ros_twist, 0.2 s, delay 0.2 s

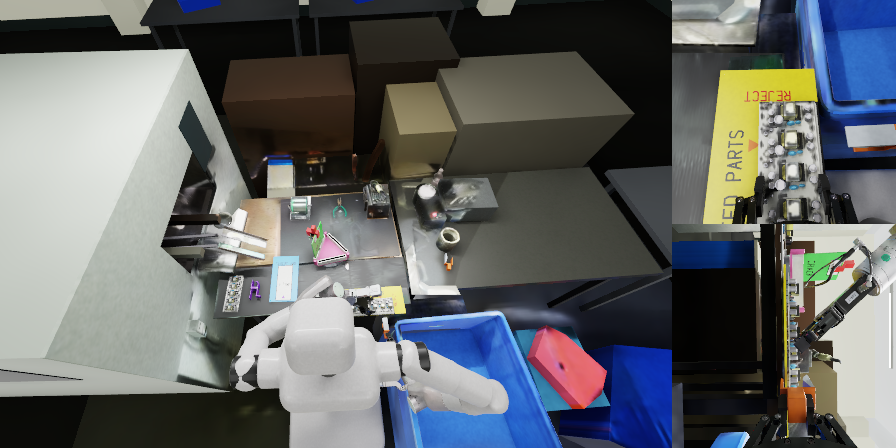R 145 -245 10, 94 35 0, 0 0 100, 16. L 276 -187 30, 0 -67 -74, -100 0 1, 52. Camera -110 -30 1330, 53 -2 -85, -6 -100 -2

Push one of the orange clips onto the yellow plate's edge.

right_twist: {linear: {x: 0.087, y: 0.003, z: 0.003}, angular: {x: -0.01, y: -0.01, z: 0.00}}
right_gripper: {position: 0.000}
left_twist: {linear: {x: 0.000, y: 0.000, z: 0.000}, angular: {x: 0.00, y: 0.00, z: 0.00}}
left_gripper: {position: 0.011}
